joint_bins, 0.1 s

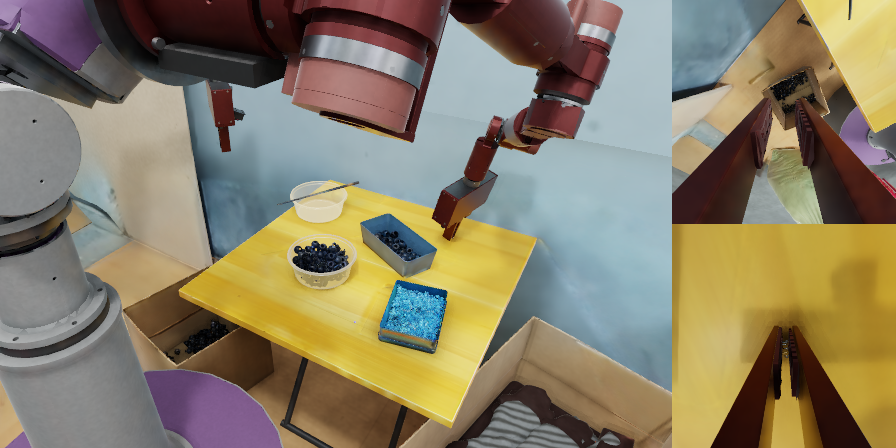R joints 19 77 3 -32 91 58 -63, 646 -243 14, 7 22 -97, 98 -21 3, 4. L joints -29 53 -2 -104 -74 86 -29, 451 287 190, 0 1 -100, -62 -78 0, 18. Camera -318 -553 654, 70 47 -53, 55 -83 0

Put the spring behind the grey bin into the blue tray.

128 128 128 128 128 128 128 0 128 128 128 128 128 128 128 53
